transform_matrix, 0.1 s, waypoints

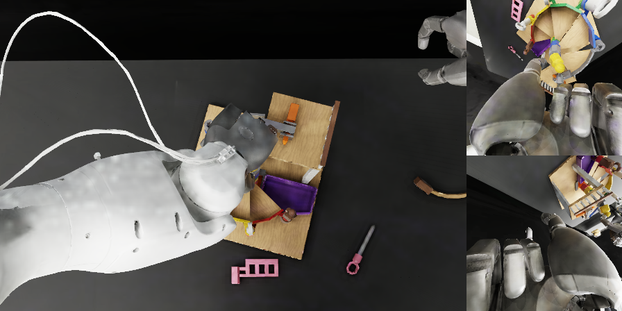R 584 -269 250, 1 26 -97, -100 6 0, 36, tips -51 -72 197, -47 -116 197, -26 -77 96, -8 -80 90, 10 -86 79. L 415 8 241, 0 0 -100, 97 -22 0, 41, tips -50 71 195, -48 120 196, -25 79 99, -6 81 93, 14 87 84. Camera 260 33 1030, 20 0 -98, 2 -100 0
right matrix: -0.055 -0.998 0.015 0.584 -0.964 0.057 0.260 -0.269 -0.260 0.000 -0.966 0.250; gripper: 0.036; thumb: -0.051 -0.072 0.197; index: -0.047 -0.116 0.197; middle: -0.026 -0.077 0.096; ring: -0.008 -0.080 0.090; little: 0.010 -0.086 0.079
left matrix: 0.223 0.975 -0.001 0.415 0.975 -0.223 0.002 0.008 0.002 -0.002 -1.000 0.241; gripper: 0.041; thumb: -0.050 0.071 0.195; index: -0.048 0.120 0.196; middle: -0.025 0.079 0.099; ring: -0.006 0.081 0.093; little: 0.014 0.087 0.084

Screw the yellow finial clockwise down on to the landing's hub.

right matrix: -0.055 -0.998 0.013 0.583 -0.964 0.056 0.259 -0.268 -0.260 0.002 -0.966 0.249; gripper: 0.038; index: -0.047 -0.115 0.197
left matrix: 0.230 0.973 0.000 0.416 0.973 -0.230 -0.007 0.008 -0.007 0.002 -1.000 0.227; gripper: 0.044
